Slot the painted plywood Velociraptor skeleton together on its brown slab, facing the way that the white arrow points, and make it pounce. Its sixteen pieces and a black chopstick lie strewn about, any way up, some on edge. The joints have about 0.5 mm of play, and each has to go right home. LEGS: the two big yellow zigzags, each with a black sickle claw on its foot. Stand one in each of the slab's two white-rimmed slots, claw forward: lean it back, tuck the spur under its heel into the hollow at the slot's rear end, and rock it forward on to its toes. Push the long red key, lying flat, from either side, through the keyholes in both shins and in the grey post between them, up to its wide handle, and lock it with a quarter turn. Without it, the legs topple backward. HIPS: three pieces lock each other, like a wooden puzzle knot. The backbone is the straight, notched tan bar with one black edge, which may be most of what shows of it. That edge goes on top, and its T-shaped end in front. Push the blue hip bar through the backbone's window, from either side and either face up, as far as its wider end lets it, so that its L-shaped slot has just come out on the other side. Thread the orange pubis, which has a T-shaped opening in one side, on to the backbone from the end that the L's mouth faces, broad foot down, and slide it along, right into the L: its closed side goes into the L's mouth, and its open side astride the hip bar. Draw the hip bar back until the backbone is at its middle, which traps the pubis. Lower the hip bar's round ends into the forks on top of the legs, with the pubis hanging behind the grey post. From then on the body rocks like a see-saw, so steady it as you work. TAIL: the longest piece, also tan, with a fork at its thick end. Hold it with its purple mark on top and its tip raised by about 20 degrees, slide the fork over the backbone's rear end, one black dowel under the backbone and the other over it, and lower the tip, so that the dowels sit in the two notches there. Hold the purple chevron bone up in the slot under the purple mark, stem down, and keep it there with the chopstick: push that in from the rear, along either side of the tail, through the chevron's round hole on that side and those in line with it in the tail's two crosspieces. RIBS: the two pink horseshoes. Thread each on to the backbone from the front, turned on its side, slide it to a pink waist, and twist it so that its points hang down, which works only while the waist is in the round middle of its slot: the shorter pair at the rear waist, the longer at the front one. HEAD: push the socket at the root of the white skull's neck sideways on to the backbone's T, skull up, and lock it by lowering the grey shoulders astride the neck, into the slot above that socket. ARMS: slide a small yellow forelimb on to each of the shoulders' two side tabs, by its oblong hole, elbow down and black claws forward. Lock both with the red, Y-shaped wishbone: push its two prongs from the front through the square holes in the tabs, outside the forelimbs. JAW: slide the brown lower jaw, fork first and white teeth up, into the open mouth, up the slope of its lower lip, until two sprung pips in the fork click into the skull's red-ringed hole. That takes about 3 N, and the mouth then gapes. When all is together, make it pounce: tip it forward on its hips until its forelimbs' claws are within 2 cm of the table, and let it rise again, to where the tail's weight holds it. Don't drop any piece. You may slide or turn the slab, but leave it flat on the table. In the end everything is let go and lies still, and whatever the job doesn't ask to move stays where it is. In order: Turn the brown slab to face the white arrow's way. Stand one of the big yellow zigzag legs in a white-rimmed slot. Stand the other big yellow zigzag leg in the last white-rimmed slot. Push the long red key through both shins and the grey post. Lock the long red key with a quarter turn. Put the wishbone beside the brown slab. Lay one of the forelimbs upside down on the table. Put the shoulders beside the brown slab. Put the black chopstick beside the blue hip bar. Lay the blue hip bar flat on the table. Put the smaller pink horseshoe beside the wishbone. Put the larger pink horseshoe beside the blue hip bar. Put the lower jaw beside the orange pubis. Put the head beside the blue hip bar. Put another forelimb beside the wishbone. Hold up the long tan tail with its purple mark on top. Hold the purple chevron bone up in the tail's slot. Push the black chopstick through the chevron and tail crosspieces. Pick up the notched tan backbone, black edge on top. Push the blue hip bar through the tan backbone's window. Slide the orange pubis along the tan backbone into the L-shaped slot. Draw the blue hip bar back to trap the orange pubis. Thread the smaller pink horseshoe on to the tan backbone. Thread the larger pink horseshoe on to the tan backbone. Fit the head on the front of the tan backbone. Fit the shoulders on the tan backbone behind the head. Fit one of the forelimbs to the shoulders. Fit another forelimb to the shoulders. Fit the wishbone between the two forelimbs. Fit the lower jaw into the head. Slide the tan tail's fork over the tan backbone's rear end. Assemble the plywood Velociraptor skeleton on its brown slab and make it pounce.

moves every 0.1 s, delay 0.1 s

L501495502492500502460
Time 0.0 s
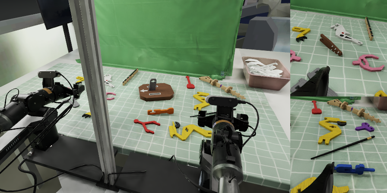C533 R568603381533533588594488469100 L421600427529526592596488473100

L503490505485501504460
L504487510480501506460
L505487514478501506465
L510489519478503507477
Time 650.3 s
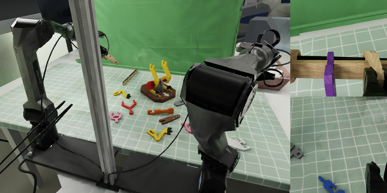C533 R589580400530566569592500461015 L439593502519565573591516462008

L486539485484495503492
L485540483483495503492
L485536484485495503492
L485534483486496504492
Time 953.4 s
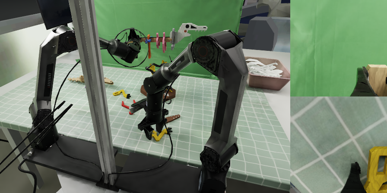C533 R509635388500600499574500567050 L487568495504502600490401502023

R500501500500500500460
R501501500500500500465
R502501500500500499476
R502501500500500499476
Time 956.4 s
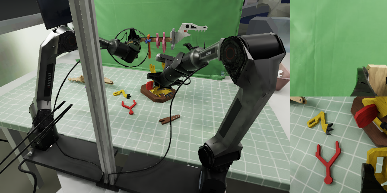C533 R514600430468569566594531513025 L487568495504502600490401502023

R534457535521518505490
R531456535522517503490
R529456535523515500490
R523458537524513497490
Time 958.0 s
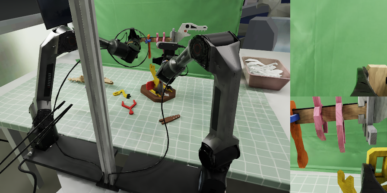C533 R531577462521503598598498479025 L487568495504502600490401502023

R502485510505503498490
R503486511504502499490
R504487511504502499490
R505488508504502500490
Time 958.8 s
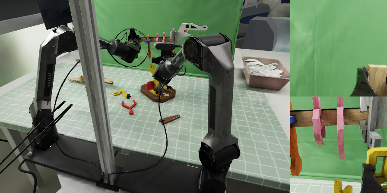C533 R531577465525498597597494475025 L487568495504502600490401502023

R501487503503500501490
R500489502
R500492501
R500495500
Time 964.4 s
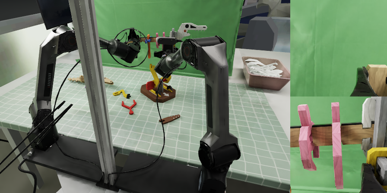C533 R535573476526495596596495473025 L486568495504502600490401502023

hold
R501500500500500500514
R501500500500500500512
R501500500500501500510
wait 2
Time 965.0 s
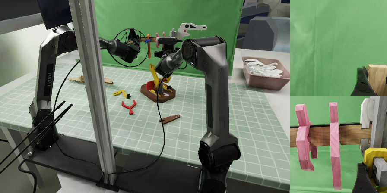C533 R535573476527495596596494473036 L486568495504502600490401502023

hold
R497502493
R494502487500499501500
R494503484
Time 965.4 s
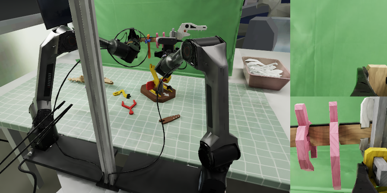C533 R535574476527496596596494473036 L486568495504502600490401502023

R496499486
R498495487
R499494488
R499495487
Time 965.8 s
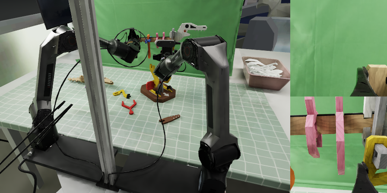C533 R533575472526497597596493474036 L486568495504502600490401502023

R499495487
R499495487
R500495488
R500495491
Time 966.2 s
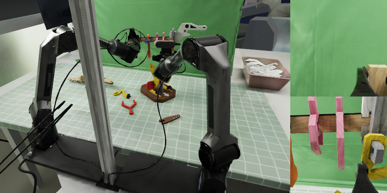C533 R532575470526496597596493474036 L486568495504502600490401502023

R501495494
R502495495
R502496496
R502496496
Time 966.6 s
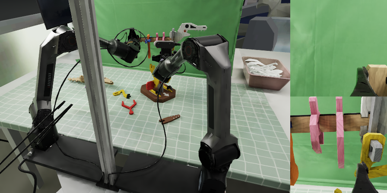C533 R532575469526496597596493474036 L486568495504502600490401502023

R501496497
R500497498
hold
hold
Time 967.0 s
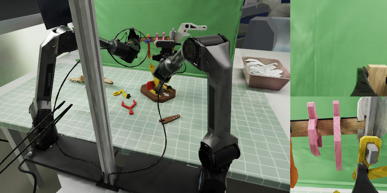C533 R532574468526495596596494474036 L486568495504502600490401502023

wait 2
L503492502499504499490
L506483505499507497490
L508472507500511496490
L506462508501512494490
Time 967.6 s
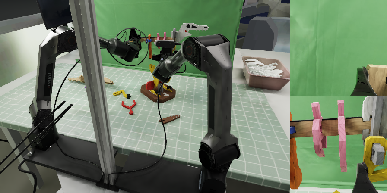C533 R532574468526495596596494473036 L489567496509504600489401505023

L506457506502513495490
L506455503503513496490
L506455500503514497490
L505455499504514497490
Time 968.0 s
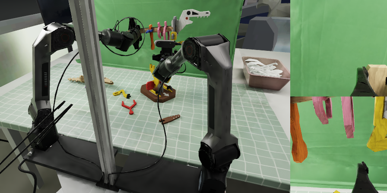C533 R532574468526495596596494473036 L491556498523503597484402507023

R490501496499496501540 L502467499503509498490
R479502493499492502540 L500479499502505499490
R466504498498487504539 L499490499
R456505505497483505520 L498494500
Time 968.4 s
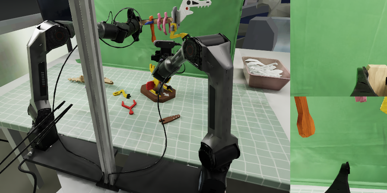C533 R529574466523496597597496477075 L493547498532500595482402506023

R458505509497483504508 L497494500
R456504510497482505500 L497493500
R454506510496482505500 L497494500
R457508509495483504500 L498495500
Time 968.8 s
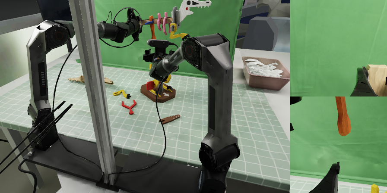C533 R517574468506498600600502494089 L493547498533500594483402506023

R455512506494483503500 L498497500
R454513505493482503500
R457513504494484502500
R456515502492483502500
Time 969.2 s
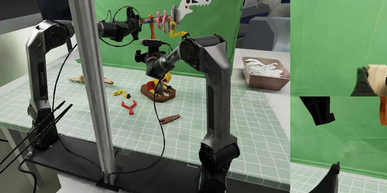C533 R503576470488503599599508512089 L492546498533500594482402506023

R455516500491483502500
R459516499491485501500
R458519497490485501500
R458521495488484500500
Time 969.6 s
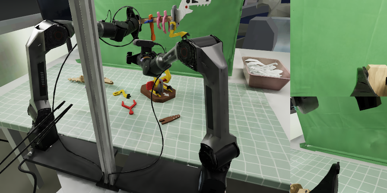C533 R490580469471511595595513527089 L492546498533500594482402506023

R462520495489486499500
R463524493487487498500
R463527491486487497500
R468525492487489497500
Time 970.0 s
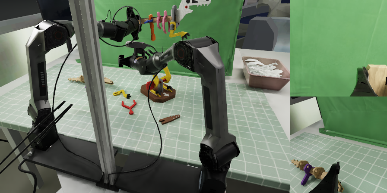C533 R478585467457521588590518539089 L492546498533500594482402506023

R471530491484491494500
R473535490482492491500
R481529492486494492500
R484533490485495490500
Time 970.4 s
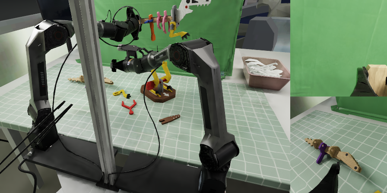C533 R469593463450537578587521545089 L492546498533500594482402506023

R484536489483496488500
R484542487480496485500
R485547484479497483500
R494547492483501484500
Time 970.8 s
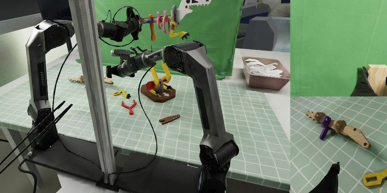C533 R463603459452556567587519546089 L492546498533500594482402506023

R501544499488505485500
R506537506492507487500
R506525506495505491500
R506518508498505492500
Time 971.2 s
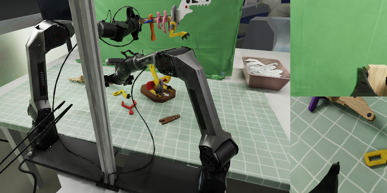C533 R462616458464571560591512540089 L492546498533500594482402506023

R506515509500505493500
R507515510500506494500
R506514508500505494500
R506513507500504495500
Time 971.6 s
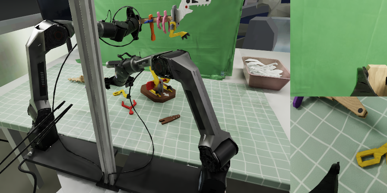C533 R464620460471573562593507535089 L492546498533500594482402506023

R506512507500504495500
R506511507500504495500
R506511507500504495500
R505510505500503495500
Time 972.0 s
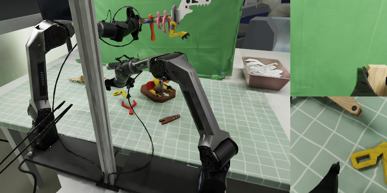C533 R465622462476574563595504532089 L492546498533500594482402506023

R504507504500502496500
R503505503
R502504502
R502504502
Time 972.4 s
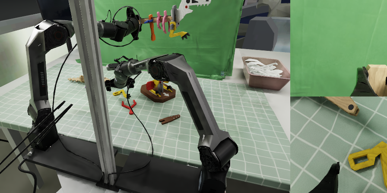C533 R466623462478574564595502530089 L492546498533500594482402506023

R503505502
R503504501
R502502501
hold
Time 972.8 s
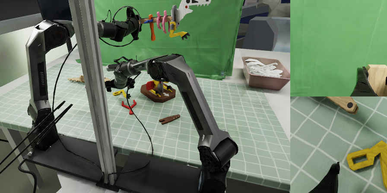C533 R466624463480575563595500530089 L492546498533500594482402506023

hold
hold
hold
R499508506
R497515510
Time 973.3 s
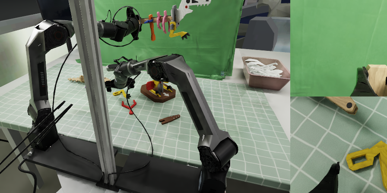C533 R466624463480575564595500530089 L492546498533500594482402506023

R497515509
R498514509
R499510511
R499508512
